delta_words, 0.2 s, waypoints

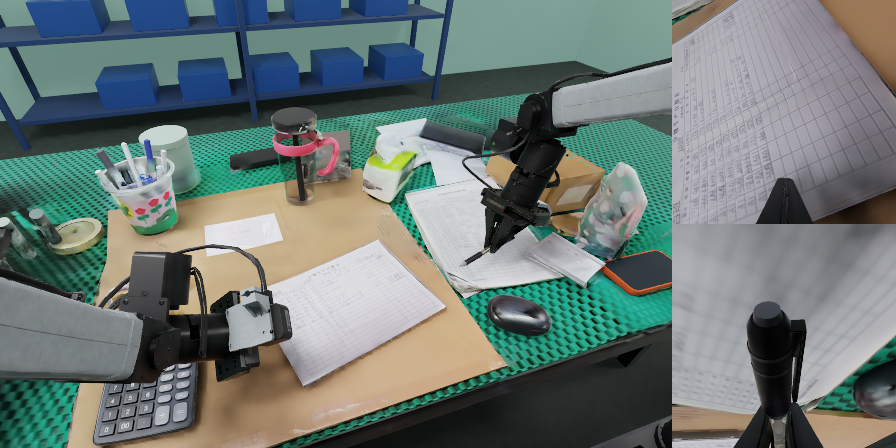R 283 455 508, -30 92 -23, 57 -2 -82, 9. L -80 462 327, 73 53 44, 23 42 -88, 0. Camera 512, 0 63 78, 100 0 0

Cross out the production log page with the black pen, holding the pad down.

R left 1 up 7 away 3 tipaway 1 close 9 L right 0 tipaway 0
